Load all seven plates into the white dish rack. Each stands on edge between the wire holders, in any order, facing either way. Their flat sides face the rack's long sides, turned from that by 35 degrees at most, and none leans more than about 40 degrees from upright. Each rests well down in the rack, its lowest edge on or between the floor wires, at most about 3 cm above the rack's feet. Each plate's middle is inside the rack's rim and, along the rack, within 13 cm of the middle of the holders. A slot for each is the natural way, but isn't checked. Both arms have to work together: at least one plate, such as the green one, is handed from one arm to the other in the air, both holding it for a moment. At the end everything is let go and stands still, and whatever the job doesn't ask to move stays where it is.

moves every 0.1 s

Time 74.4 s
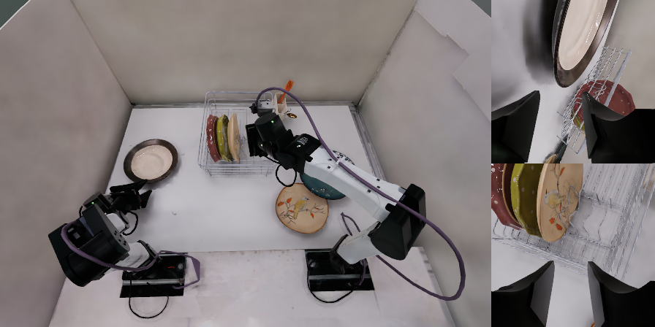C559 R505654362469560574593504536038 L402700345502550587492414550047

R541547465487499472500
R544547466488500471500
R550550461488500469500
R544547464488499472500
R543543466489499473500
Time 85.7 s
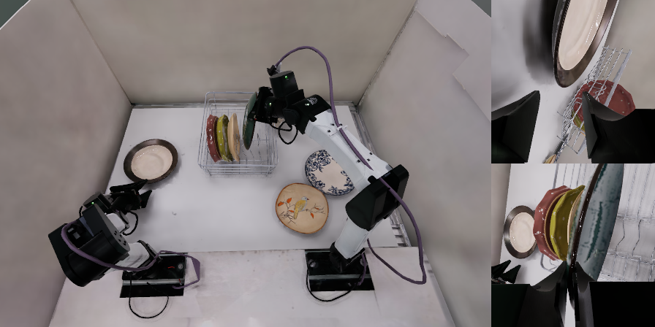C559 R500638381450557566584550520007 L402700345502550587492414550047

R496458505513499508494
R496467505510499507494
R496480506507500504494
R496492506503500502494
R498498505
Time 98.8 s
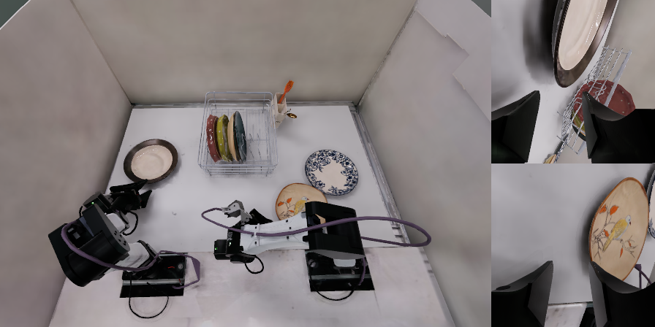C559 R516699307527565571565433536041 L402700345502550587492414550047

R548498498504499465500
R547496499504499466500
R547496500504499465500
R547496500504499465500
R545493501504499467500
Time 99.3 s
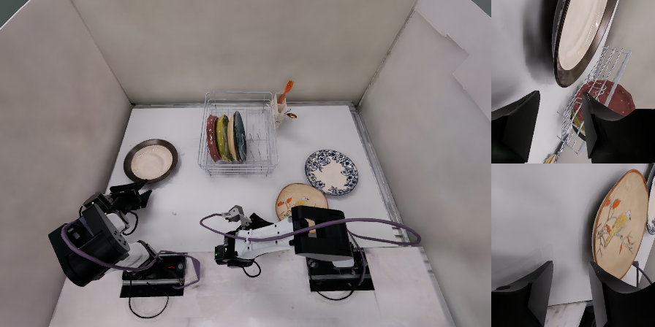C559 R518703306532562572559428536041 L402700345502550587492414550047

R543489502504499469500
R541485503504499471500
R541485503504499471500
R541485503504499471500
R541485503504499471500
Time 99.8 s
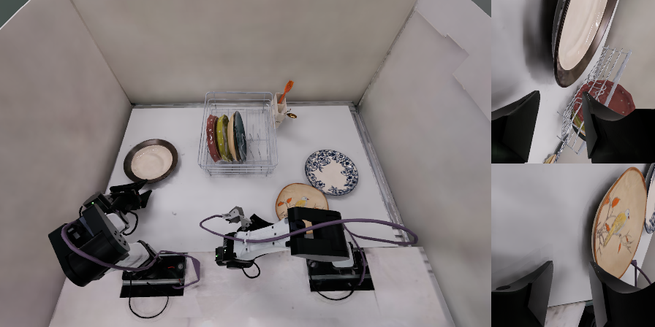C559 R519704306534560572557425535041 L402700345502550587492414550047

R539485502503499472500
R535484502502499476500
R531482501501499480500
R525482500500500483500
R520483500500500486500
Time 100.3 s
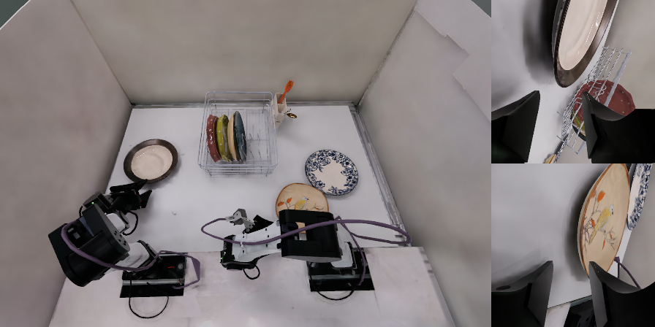C559 R525703307541552574546417533041 L402700345502550587492414550047

R515486499499500489500
R512489499499500491500
R509492499499500494500
R506494499499500496500
R503497499
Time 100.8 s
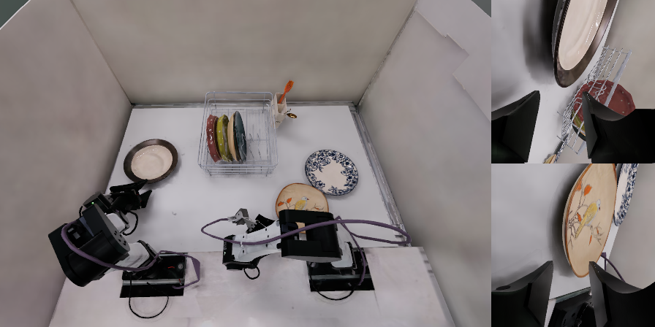C559 R528700307545549574539414533041 L402700345502550587492414550047

hold
hold
hold
hold
R502503503
R505506506498500500500
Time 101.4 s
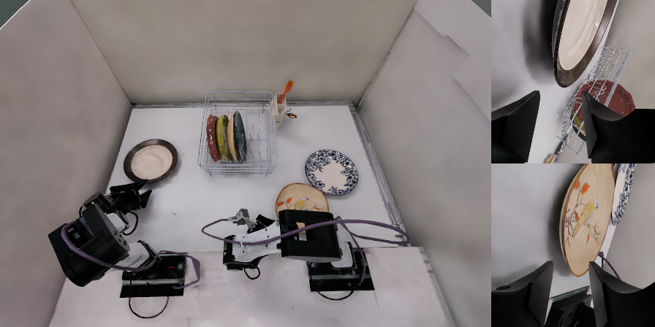C559 R529700307546548574536413534041 L402700345502550587492414550047

R509510510
R508513514499501503500
R508514518500501505500
R505513520501501506500
R503512520501500507493
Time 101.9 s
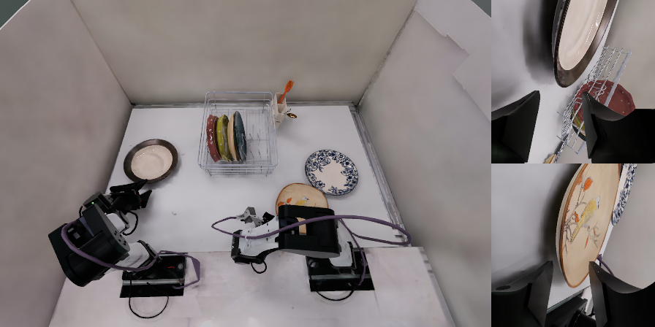C559 R536704310550547573532412536041 L402700345502550587492414550047

R502510520501499508493
R500508518502499508492
R497506516502499508500
R492504512503499508493
R491502509503499507494
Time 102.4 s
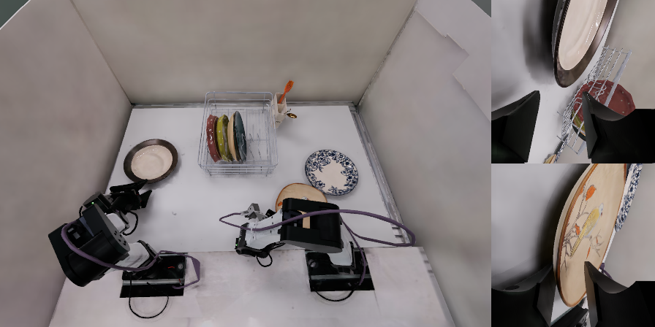C559 R539707314549549572533413537031 L402700345502550587492414550047

R491500507503499507500
R492499507502500507500
R493499506502500506500
R493499506502500506500
R494499505502500505473
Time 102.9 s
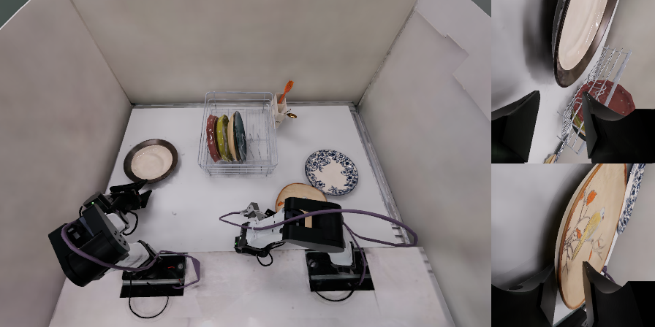C559 R538707315547550573535414536027 L402700345502550587492414550047

R496499504502500504473
R499498503501500501483
R501497502501500499492
R501497501501500499492
R501497501501499499492
R501493501
R501488501
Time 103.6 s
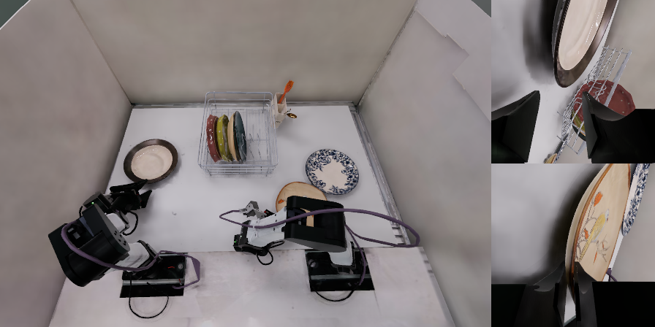C559 R536707316545552573540415535008 L402700345502550587492414550047

R501478501
R502468502501499500492
R502454505503499504492
R503443509505498508492
R502434514506498512492
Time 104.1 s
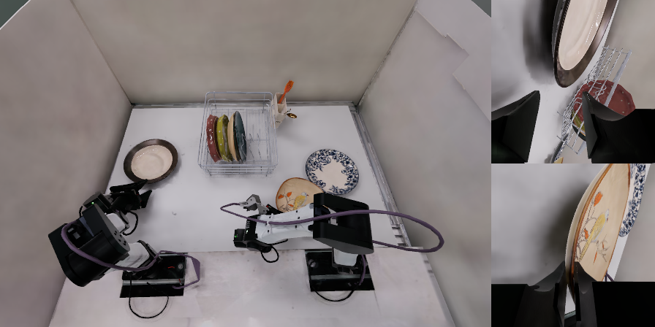C559 R535697317538556574553422533008 L402700345502550587492414550047

R500429519508496514492
R498427525509496514492
R493424529510495515492
R488423534510495516492
R485422537510495517492
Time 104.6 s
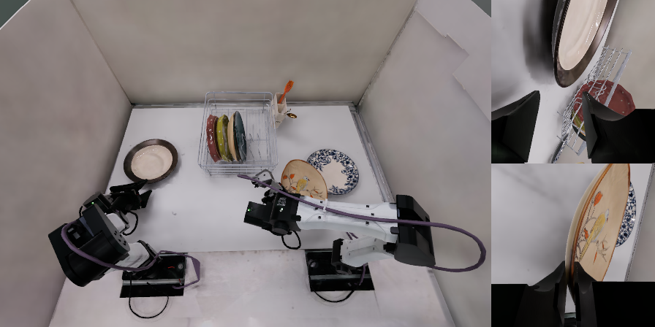C559 R534672324521560577574438528008 L402700345502550587492414550047

R480423540509495519492
R475425542508495521492
R468429544506495525492
R462432545504494528492
R458436547503493531492
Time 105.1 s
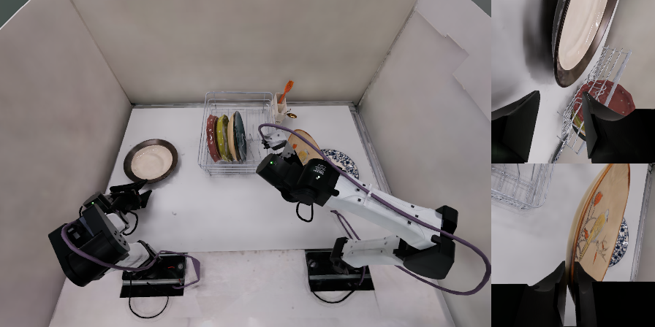C559 R532647338509559580587456523008 L402700345502550587492414550047

R460453536503492524492
R455457538503492525492
R451461542501491527492
R446454550501492533492
R454459542504493529492
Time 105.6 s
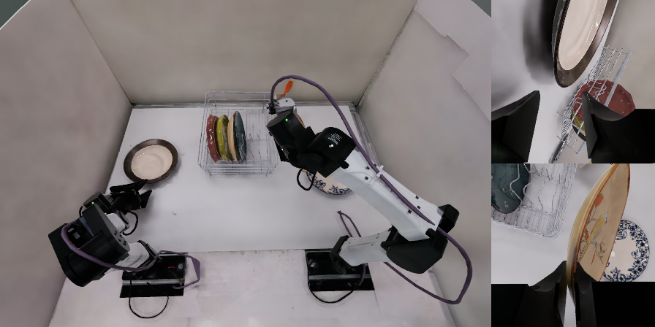C559 R526636351496564577594477524008 L402700345502550587492414550047

R452461540505492530493
R449464541504491532493
R450464540505492530492
R449465547505494533493
R446466548506493536493
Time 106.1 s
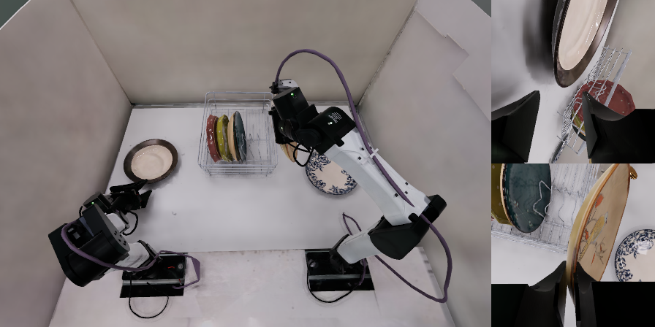C559 R521635360484567572597497525008 L402700345502550587492414550047

R449465541508493533493
R454462534510493528493
R452463535511493530493
R451464541510493534493
R451465543510494534493
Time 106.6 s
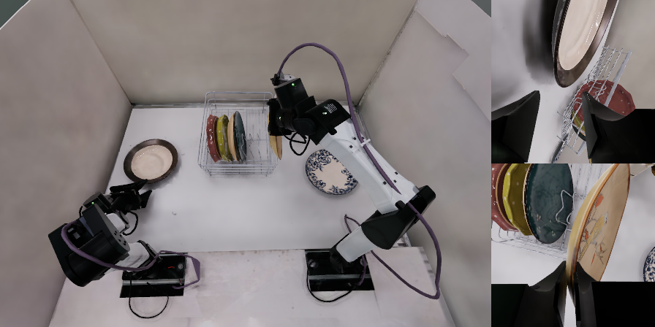C559 R516636366473568569596514523008 L402700345502550587492414550047

R453469545511494532493
R453469539511493530493
R454468535512492529493
R457470532512492527493
R460472530512493525493
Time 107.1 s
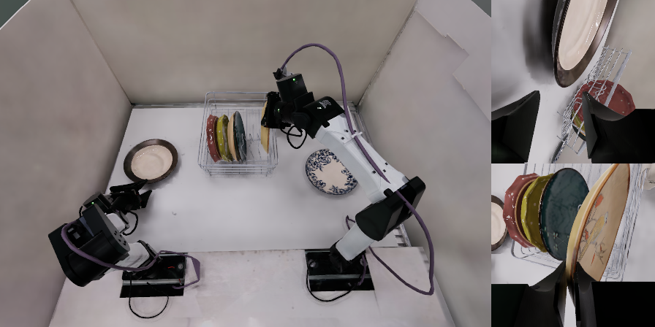C559 R511638374464564568593531520008 L402700345502550587492414550047

R462472527511493522493
R463471526512493522493
R465469526512492521493
R466469526513492521493
R466469526513492520493
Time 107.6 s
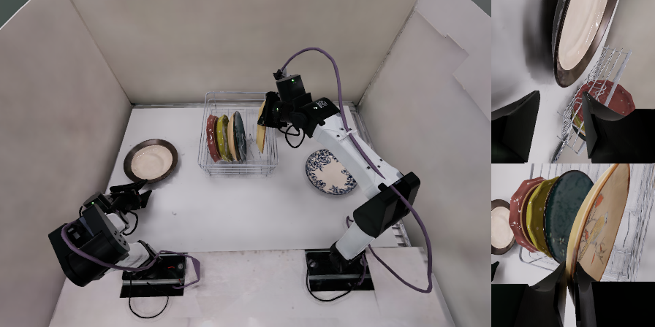C559 R509641377459563566590539518008 L402700345502550587492414550047

R467468523513493519493
R468467521513492518493
R470465519514492517493
R471465518514492516493
R471465518514493515493
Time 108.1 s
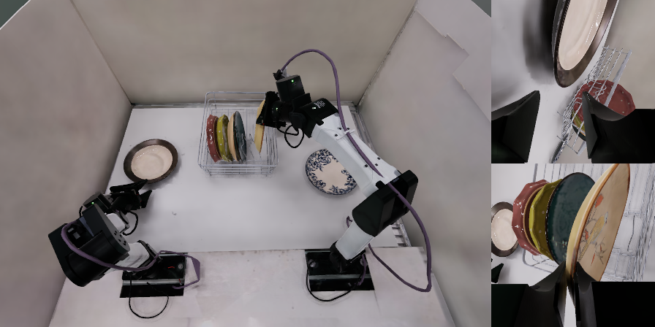C559 R507642379457562566589542518008 L402700345502550587492414550047

R472464517514493515493
R473465517514493515493
R475465516513494513493
R479466514513495512493
R484469513512497509493
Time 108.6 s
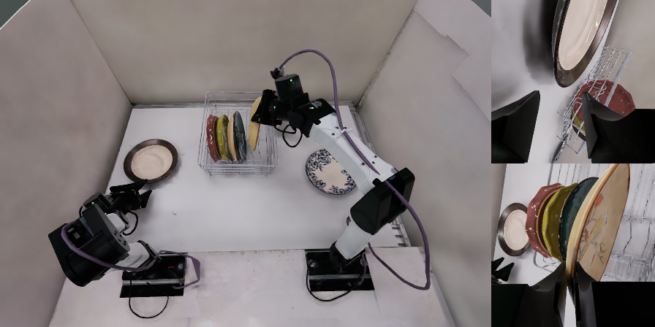C559 R503641380450557565585548523008 L402700345502550587492414550047

R489470512512498508493
R492473511511499506493
R495477510509500505493
R497482507507500503493
R499488505505500502493
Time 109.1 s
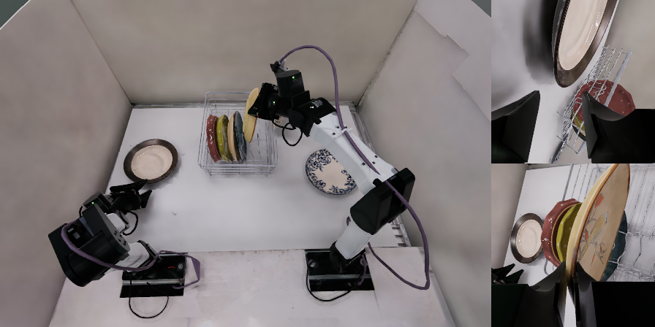C559 R501634383446548569581551528008 L402700345502550587492414550047

R500494502
hold
R501502498
R501502498
R502502499
R502502499
R502502499
R501502498
R501502498
R501502498
R501502499
R498505500501500498493
R495507501503500497493
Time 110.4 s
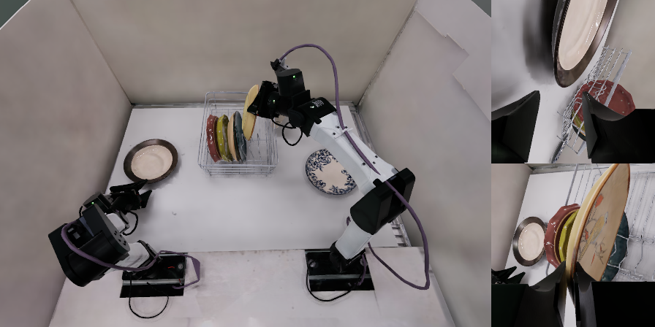C559 R500633383446547570581551529008 L402700345502550587492414550047

R491513501504499496493
R487518501504498495493
R484521500503498495493
R484522500503498496493
R488524503503499497493
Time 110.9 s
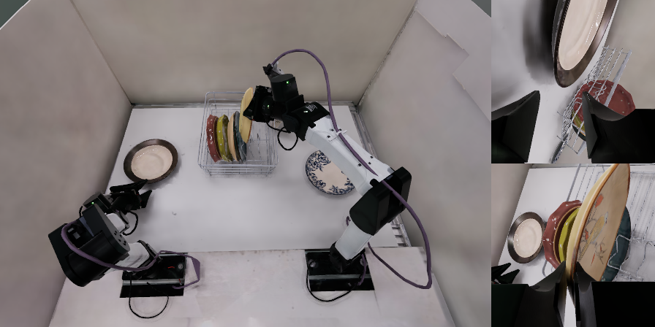C559 R496637382444546569581547535008 L402700345502550587492414550047

R493529505
R497530505
R498528505
R499525504
R499522504501501499493
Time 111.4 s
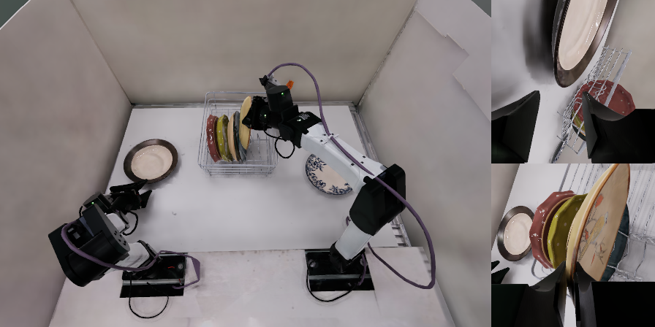C559 R496647382445548568582545535008 L402700345502550587492414550047

R499516504
R500512503
R501511504
R503514503501502499493
R504514502
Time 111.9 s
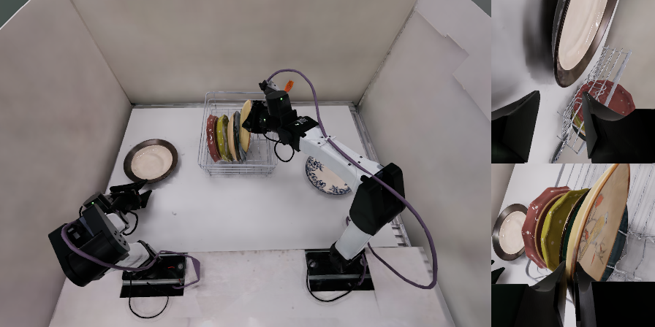C559 R496650382445548568582545535008 L402700345502550587492414550047

R505513502500502498493
R506512502501502498493
R505509502
R504507502
R503504502
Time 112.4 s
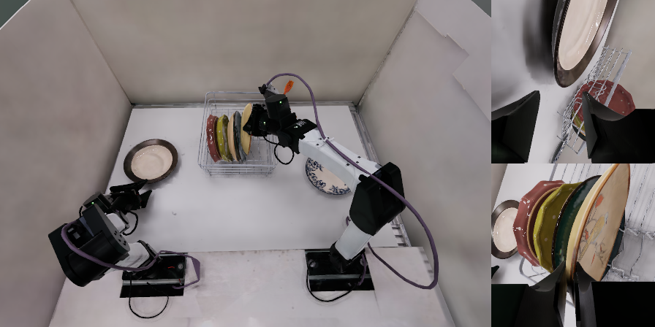C559 R496654382446550568583543535008 L402700345502550587492414550047

R502501502
R502501502
R502501502
R502500501
hold
